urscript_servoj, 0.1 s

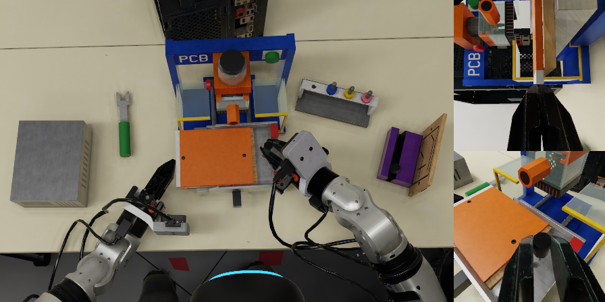R joints -21 -47 10 -29 50 46 11, 316 -56 117, 62 68 -39, 74 -68 1, 14. L joints -9 56 -42 -15 43 7 24, 296 109 75, 86 -51 0, 0 -1 -100, 0. Camera 70 13 938, 28 0 -96, 0 -100 0
servoj([-0.3718, -0.8164, 0.1674, -0.5041, 0.8794, 0.7968, 0.1936]) # right
rq_move(212) # right
servoj([-0.1590, 0.9841, -0.7288, -0.2577, 0.7505, 0.1184, 0.4184]) # left
rq_move(255) # left

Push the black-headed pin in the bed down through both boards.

rq_move(255) # right
servoj([-0.1857, 0.9759, -0.7423, -0.2466, 0.7603, 0.1043, 0.4056]) # left
